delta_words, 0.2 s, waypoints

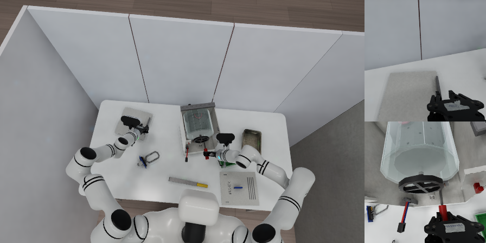R 159 1157 336, -35 88 31, 94 33 13, 17. L -196 1176 500, 17 77 62, 97 0 -26, 26. Camera 1269, 2 91 41, 100 -2 0

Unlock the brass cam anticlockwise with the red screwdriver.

R left 1 up 1 tipaway 2 ccw 1 tipright 12 close 17 L right 0
